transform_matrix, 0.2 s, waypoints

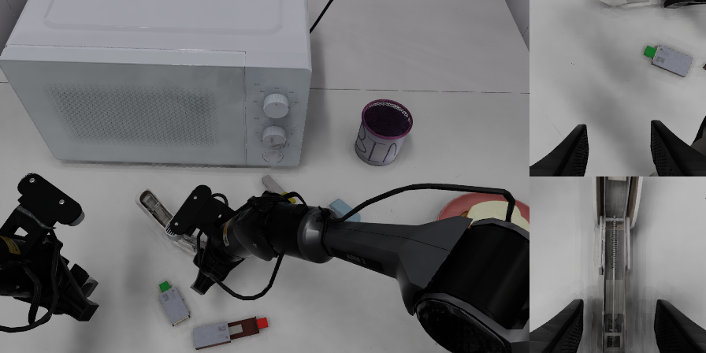R 322 74 29, 27 36 -89, 87 -49 7, 48. L 222 236 156, 29 -19 -94, -56 -83 -1, 43. Camera 5 6 708, 56 -1 -83, 1 -100 2
right matrix: 0.418 0.867 0.272 0.322 0.793 -0.494 0.356 0.074 0.443 0.067 -0.894 0.029; gripper: 0.048
left matrix: 0.778 -0.559 0.288 0.222 -0.527 -0.829 -0.186 0.236 0.342 -0.007 -0.940 0.156; gripper: 0.043

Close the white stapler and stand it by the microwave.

right matrix: 0.314 0.868 0.385 0.318 0.676 -0.490 0.551 0.071 0.667 0.087 -0.740 0.021; gripper: 0.050
left matrix: 0.778 -0.559 0.288 0.222 -0.527 -0.829 -0.186 0.235 0.343 -0.007 -0.939 0.156; gripper: 0.044
